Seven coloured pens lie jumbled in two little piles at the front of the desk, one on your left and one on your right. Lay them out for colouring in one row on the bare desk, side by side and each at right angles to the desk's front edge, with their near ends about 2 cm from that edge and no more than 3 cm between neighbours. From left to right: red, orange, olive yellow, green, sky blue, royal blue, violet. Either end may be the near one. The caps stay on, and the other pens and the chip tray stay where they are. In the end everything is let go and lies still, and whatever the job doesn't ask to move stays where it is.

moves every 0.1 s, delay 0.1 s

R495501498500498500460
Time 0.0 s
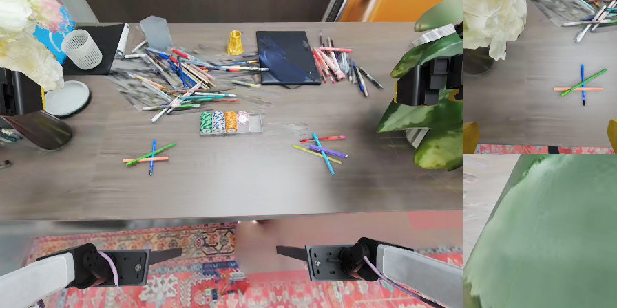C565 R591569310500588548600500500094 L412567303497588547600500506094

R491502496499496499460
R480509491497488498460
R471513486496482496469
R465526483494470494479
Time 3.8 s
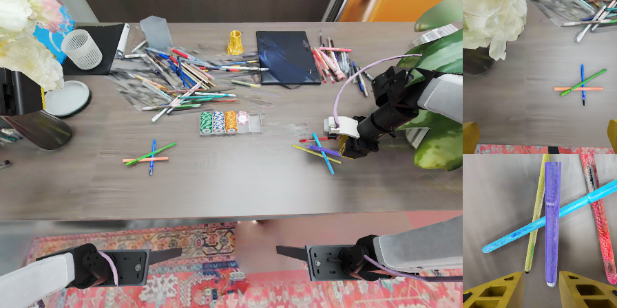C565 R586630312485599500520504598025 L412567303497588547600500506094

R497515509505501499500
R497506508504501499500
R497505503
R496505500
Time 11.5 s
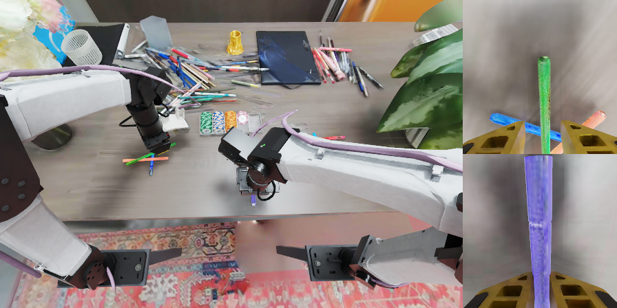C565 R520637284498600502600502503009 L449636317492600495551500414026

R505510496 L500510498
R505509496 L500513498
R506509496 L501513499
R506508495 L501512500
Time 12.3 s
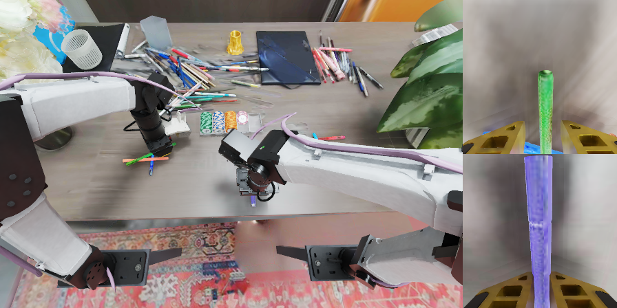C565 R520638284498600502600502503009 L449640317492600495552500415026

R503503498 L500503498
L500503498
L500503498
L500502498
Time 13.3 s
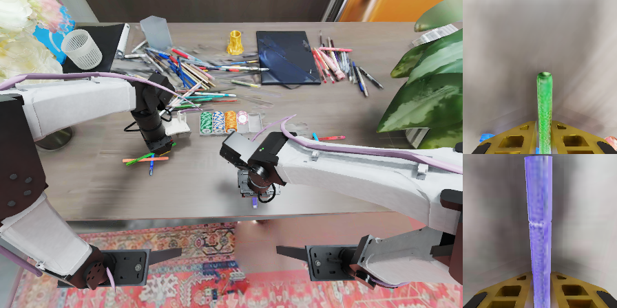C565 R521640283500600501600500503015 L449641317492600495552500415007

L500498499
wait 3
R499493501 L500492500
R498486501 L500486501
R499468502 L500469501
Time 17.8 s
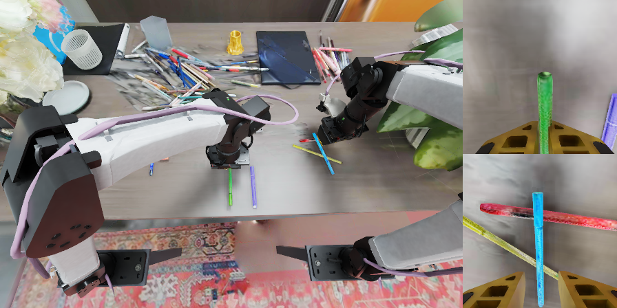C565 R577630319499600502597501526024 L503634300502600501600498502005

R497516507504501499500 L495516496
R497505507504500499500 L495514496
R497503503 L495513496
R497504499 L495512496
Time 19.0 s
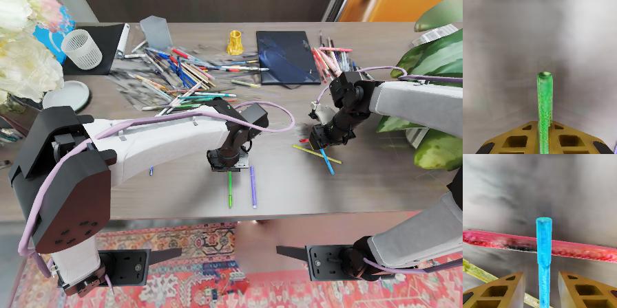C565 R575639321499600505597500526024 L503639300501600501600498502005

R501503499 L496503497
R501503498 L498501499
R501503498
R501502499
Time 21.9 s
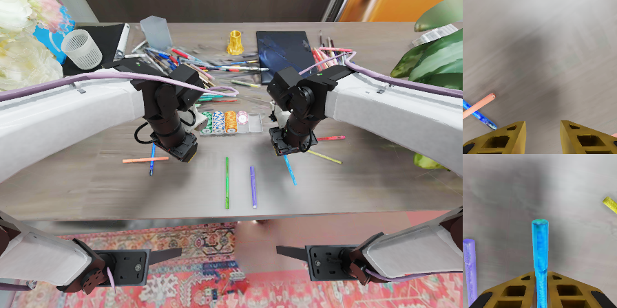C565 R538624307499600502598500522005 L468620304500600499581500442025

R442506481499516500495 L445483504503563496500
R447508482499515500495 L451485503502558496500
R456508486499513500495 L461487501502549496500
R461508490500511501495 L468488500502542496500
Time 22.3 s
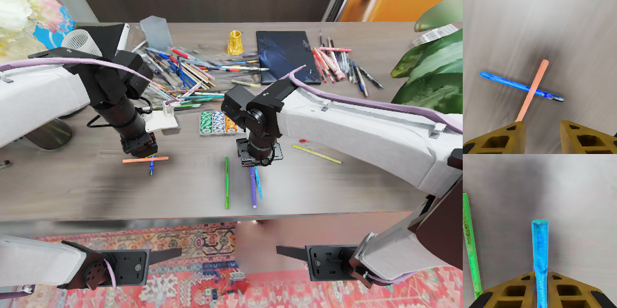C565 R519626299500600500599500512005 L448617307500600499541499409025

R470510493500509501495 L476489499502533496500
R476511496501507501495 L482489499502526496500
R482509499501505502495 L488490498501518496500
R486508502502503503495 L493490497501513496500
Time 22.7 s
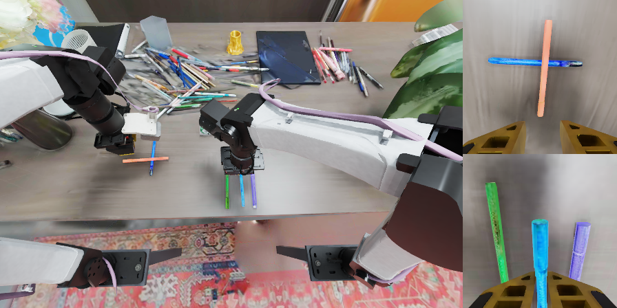C565 R510631295502600499600498505005 L437617308501600499513499401025

R490504504502502503495 L498490497501509496500
R492503503 L501490498502506496500
R495503502 L503490498502503496500
R496503501 L504490498502502496500
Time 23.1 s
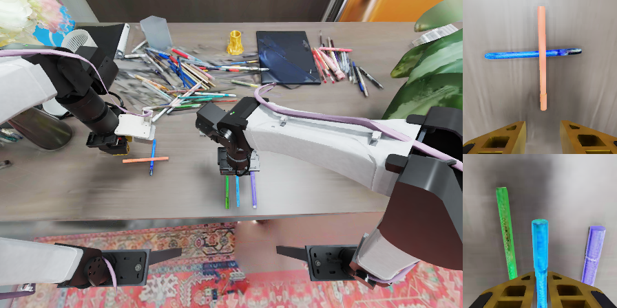C565 R508632296500600501600500503005 L435617308501600498505498400025

R497502500 L504490498502501496500
R497502500 L504490498502501496500
R497501500 L504490498502501496500
R498501500 L504491499502501496500
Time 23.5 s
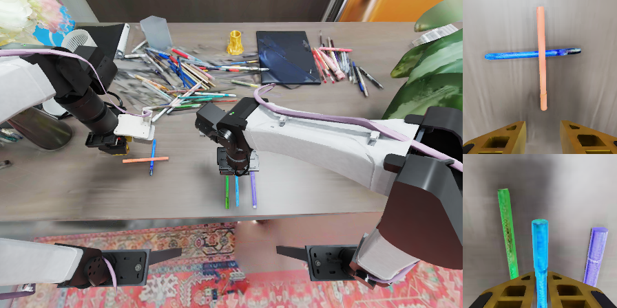C565 R508632296500600501600500502005 L435616308502600498504498400025

L503493500501500497500
L502496501
L501498502
L501498503
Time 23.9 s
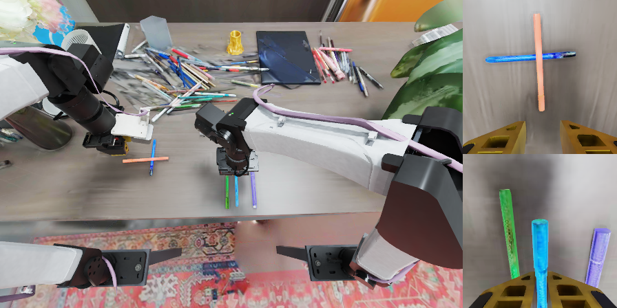C565 R508633296500600501600500503005 L436614307505600499504498400025

L500499503
L500500502
hold
hold
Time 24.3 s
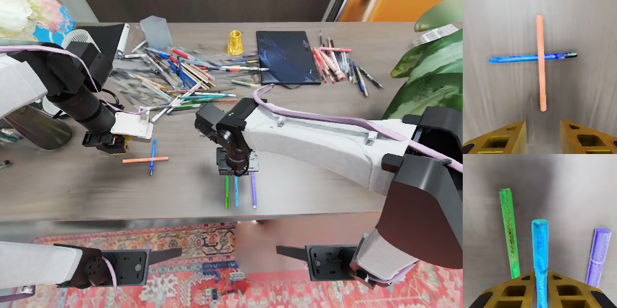C565 R508633296500600501600500503005 L436614307505600499504499400025

hold
R499502500 L500514500
R499504500 L500527500
R499507500 L501545499
R500509500 L501556499
R501511500 L501557503
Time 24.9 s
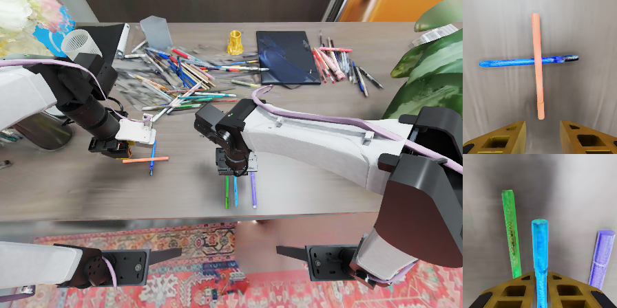C565 R507633296499600501600501503005 L436621306505600498504498400025

R502513499 L502554507
R502513498 L502536508503500500500
R502512498 L502521507503500500500
R502511499 L502510505
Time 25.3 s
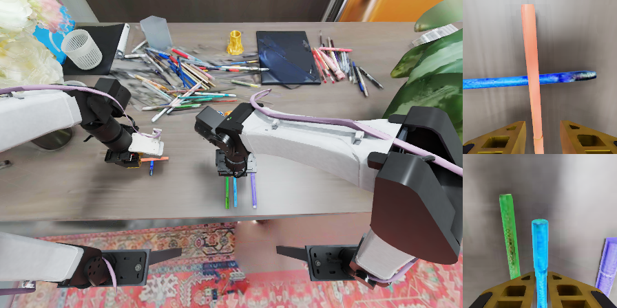C565 R507636296499600501600501503005 L436634306505600498504498400025

R502510499 L501509501
R503509498 L501509498
R503508498 L500509496
R503507498 L500512496
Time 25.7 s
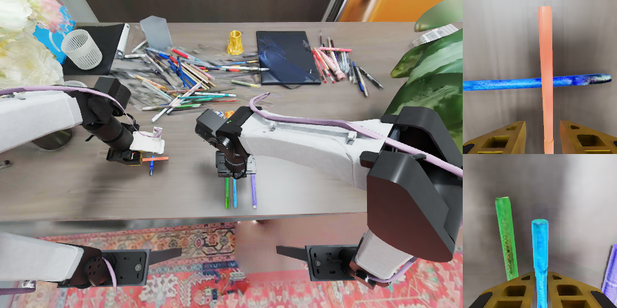C565 R507638296499600501600501503005 L436635308505600501504501400025

R502506498 L500514496
R503505498 L501514498
R503504498 L501512500
R504504498 L501508500
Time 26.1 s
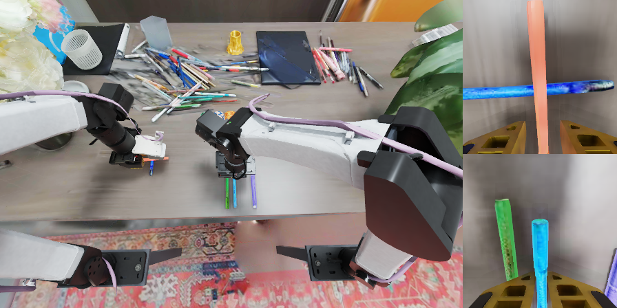C565 R506639296499600501600501503005 L436638307505600499504499400025

R504504498 L500505501
R503503498 L500502500
R502502499
L501502499
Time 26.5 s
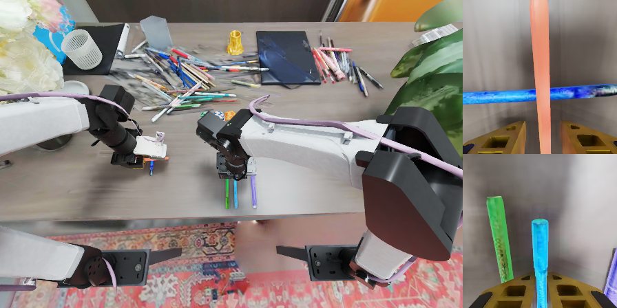C565 R507640296499600501600500503005 L436639307505600500504500400025

L501502499
L500502499
hold
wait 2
R500500500500500500514 L500500499500500500476
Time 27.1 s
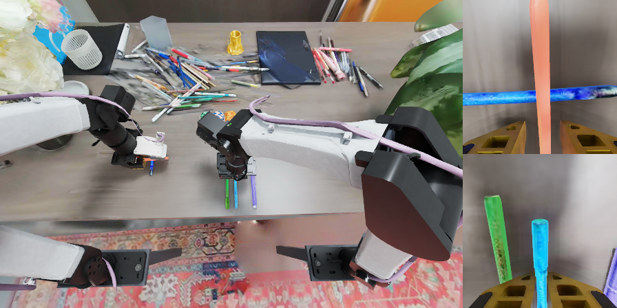C565 R507640296500600501600500503005 L436640307505600500504500400025

R500500500500500500509 L500500499500500500476
R500500500500500500506 L500500499500500500492
L500500500500500500495
L500500500500500500495
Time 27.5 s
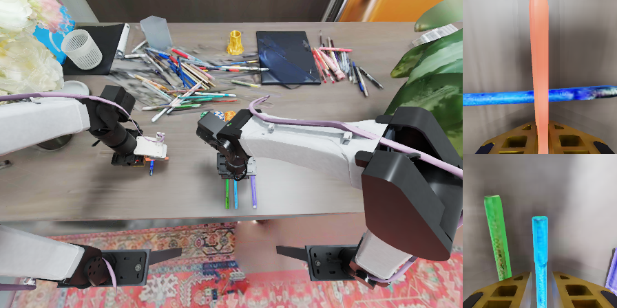C565 R507640296500600501600500503014 L436640307505600500504499400006

L500500500500500500495
hold
R500495501 L500496500
R499490501 L500492501
R499477501 L500482501
R499465502 L500472501
R509453507501496501500 L505459501501498500495
R522447511501491501500 L509449501503497500495
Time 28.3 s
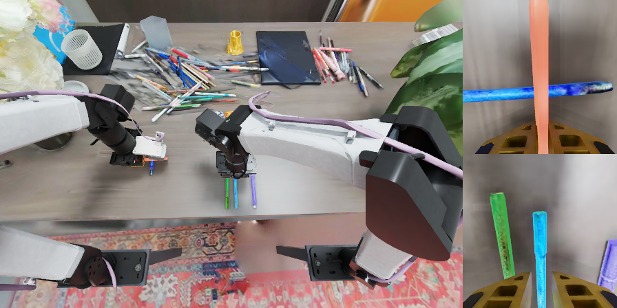C565 R507637296501600500600499503014 L436638307505600497504497400006

R545449517501478501510 L526452492502485501495
R561453526501466501510 L540461483500473501495
R571463529501453501507 L551474475498459501495
R575473526501443499500 L552480475498448501495
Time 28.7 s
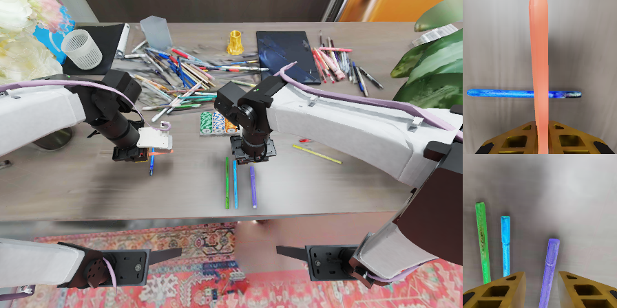C565 R520625303500600500598500519023 L446627304504600499516499401006

R575480522500434499500 L551484479499439502495
R573480523501430499500 L551486482501433502495
R571480524502428500500 L552489484502430502495
R571481525502427500500 L552494485501429502495
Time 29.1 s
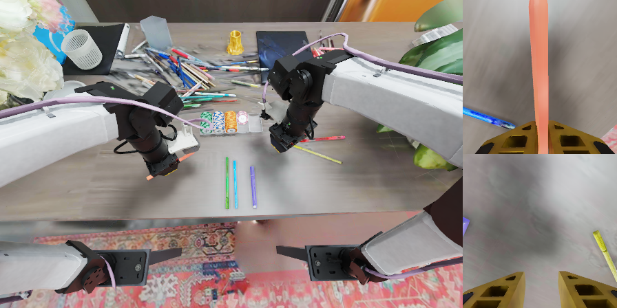C565 R544621313500600499575501566024 L464625295502600498562497422006

R567481523502432500500 L548501487501435502495
R562481524503438501500 L543505490501441502495
R552481522503447501500 L536507493502451502495
R542486518502456500500 L532506498503459501495
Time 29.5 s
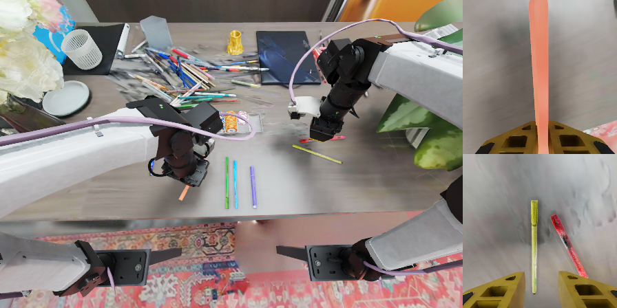C565 R567618321500600500530500595024 L479627287500600496594499467006

R531491512500465500500 L525507503504469500495
R525494509499473500500 L520508505504476499495
R519493506499481500500 L514506507505483499495
R515493504499486500500 L511505507504489499495
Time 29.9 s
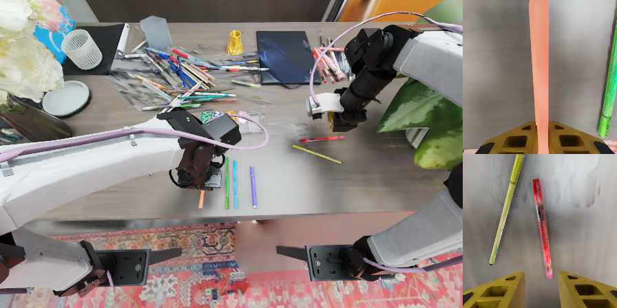C565 R577617327500600501500499600024 L486632285499600496600501496006

R509493502499491500500 L507503507504494499495
R506493500499494500500 L503502506503497500495
R504494499499496500500 L502501505503498500495
R503494499 L500501504
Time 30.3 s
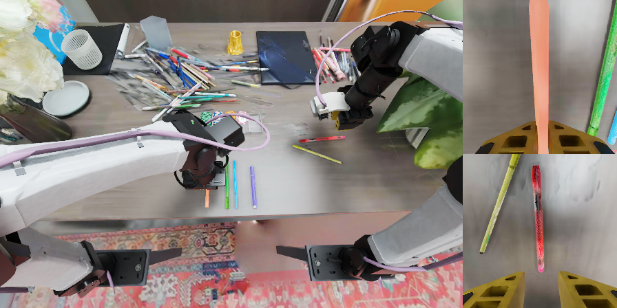C565 R580617328500600501492499600024 L488633286501600497600499503006

R503494499 L500501503
R503494499 L499500503
R503494499 L499500503
R503495499 L499500502
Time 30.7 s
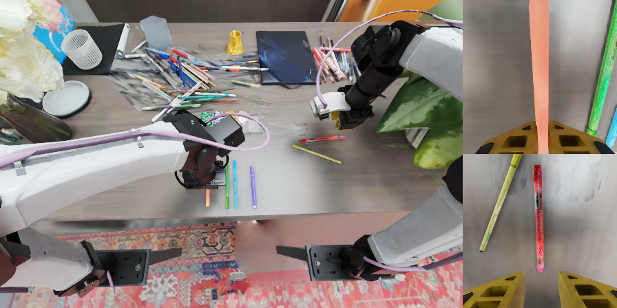C565 R580616328500600501490499600024 L488633287501600498600499504006

R502497498
R501498498
R500499499
hold
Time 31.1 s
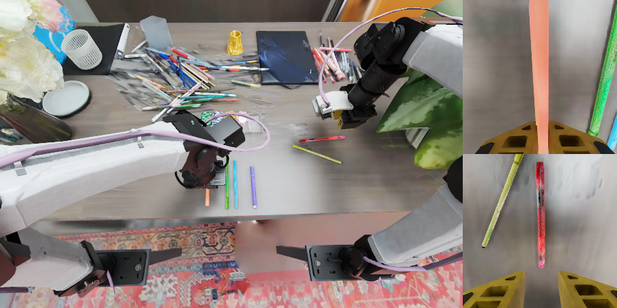C565 R581615327500600500489500599024 L488633287500600499600500504006

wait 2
R499513501 L501502500
R498526501 L501504500
R498543501 L501506500
R498554501 L500509500
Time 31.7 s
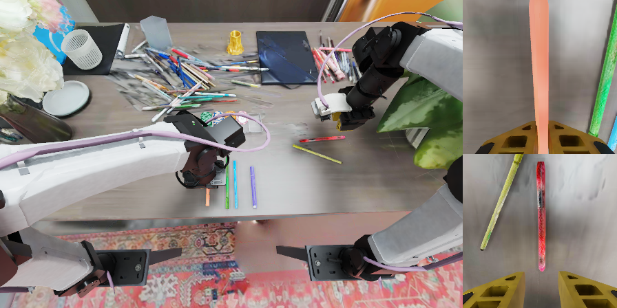C565 R581619327500600500489500599024 L488633287500600499600500504006

R498554505 L499510499
R498550507504501500500 L499511499
R498531509505501500500 L500510500
R498516509505501500500 L501509501
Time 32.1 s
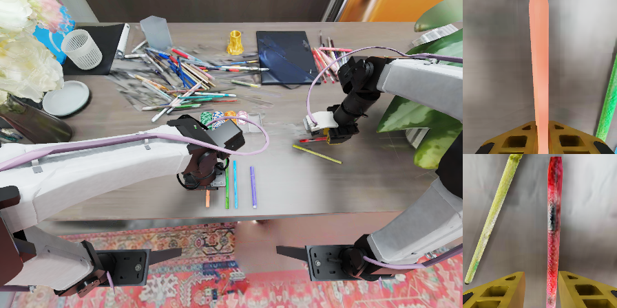C565 R581634325500600497489503599024 L488636287500600499600500504006

R498506508504501500500 L501508501
R498505504 L500508500
R498505501 L500507500
R498505500 L500506500
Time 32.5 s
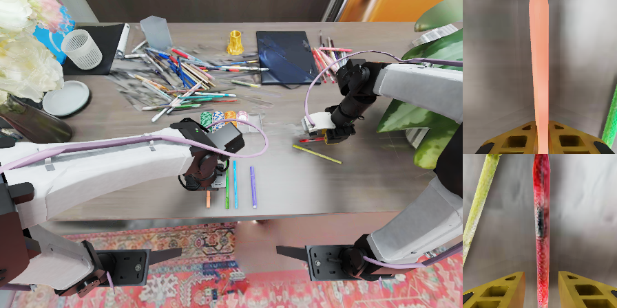C565 R581636327500600500489500599024 L488639287500600499600500504006

R498509499 L500504500
R498512498 L500503500
R499513498 L500502499
R499512499 L499502499
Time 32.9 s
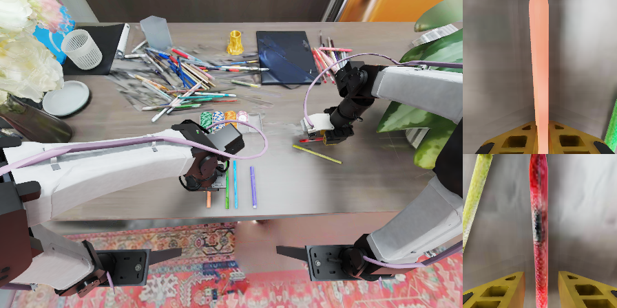C565 R581638327500600501490499599024 L488640287501600500600499504006

R499508499
R499505499 L499501499
R499503499
R499502499
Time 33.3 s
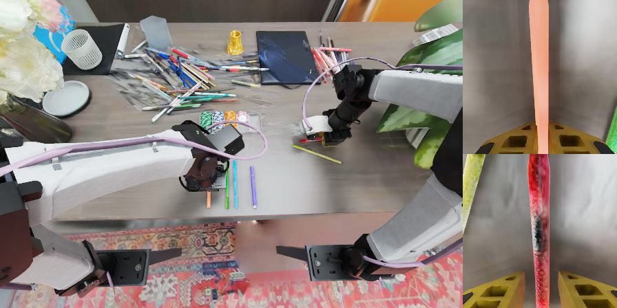C565 R581640328500600501490499600024 L488640287500600500600500504006

R499502499
R499502498
R499502498
R499502499
R499502499
R499502499
R499502499
R499502499500499500475 L500500500500501501514
R499502499500499500475 L500500500500501501509
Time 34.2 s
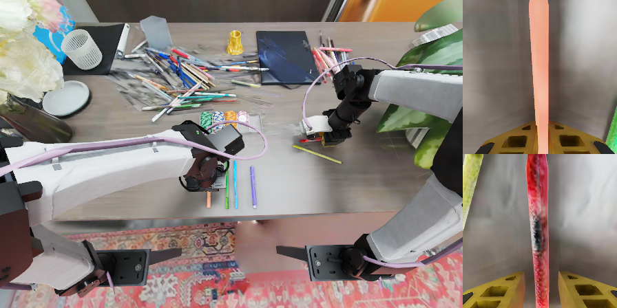C565 R581640327500600501491499600016 L488640287500600499600500504007

R499502500500499500491 L500500500500500501506
R499499500500499501493
R499499500500499500493
R499499500500499500493
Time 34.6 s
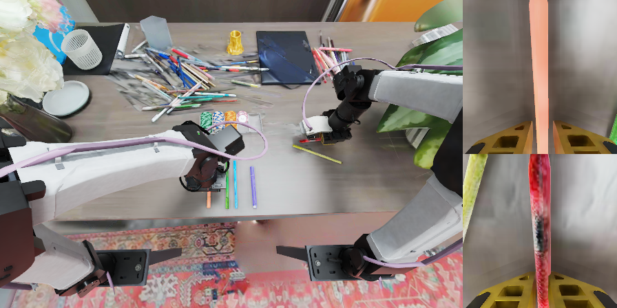C565 R581640327500600501491500600007 L488641287500600499600500503015

hold
R499494500 L501496501
R500488501 L502493502
R500474501 L502486502
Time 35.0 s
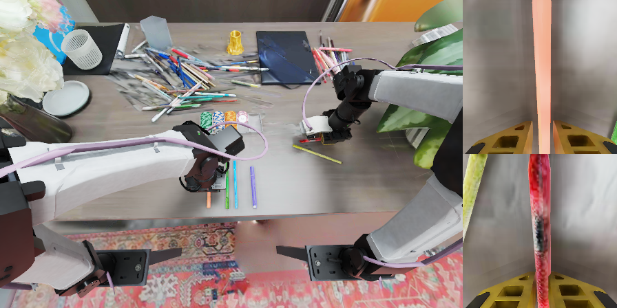C565 R581640327500600501491499600008 L488640287499600499600501503015

R499460501 L502479502
R483451496501504500493 L501469501
R467447489502508500493 L500461500
R443453476502519500493 L489456505
